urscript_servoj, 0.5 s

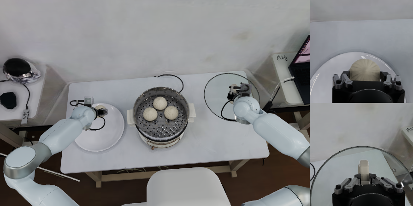R joints 42 19 -82 104 125 -19 50, 607 -405 309, 69 -18 -71, -25 -97 0, 20. L joints -25 -40 87 -77 -116 26 -21, 656 311 117, 50 -6 -86, -9 -100 1, 71. Camera 0 18 1390, 47 -2 -88, -8 -100 -2
servoj([0.7274, 0.3357, -1.4376, 1.8179, 2.1867, -0.3380, 0.8751]) # right
rq_move(197) # right
servoj([-0.4346, -0.7002, 1.5125, -1.3457, -2.0302, 0.4528, -0.3670]) # left
rq_move(54) # left

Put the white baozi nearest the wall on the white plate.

rq_move(255) # right
servoj([-0.3513, -0.7586, 1.5615, -1.1632, -1.9807, 0.3967, -0.2216]) # left
rq_move(85) # left
